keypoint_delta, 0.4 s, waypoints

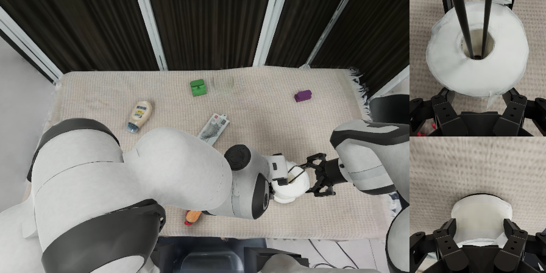R 326 808 183, -50 87 0, 3 2 -100, 69. L 208 815 177, 45 89 2, 4 0 -100, 69. Camera 888, -3 92 40, 100 3 0

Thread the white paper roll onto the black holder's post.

R559435504500502510503498479 L452435499500500485499499517
